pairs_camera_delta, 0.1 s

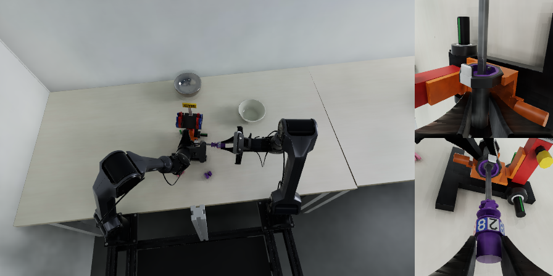R 76 34 1049, -84 3 54, 9 -98 20, 22. L -83 24 1052, 7 -29 95, -6 95 29, 16. Camera 998, -1 -47 -88

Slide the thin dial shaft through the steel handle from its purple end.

R: position x=-7 y=+0 z=-1 rotation rx=-0.2 ry=+0.3 rz=+0.2 grip=-22 | L: rotation rx=+0.1 ry=-0.1 rz=+0.1 grip=-16
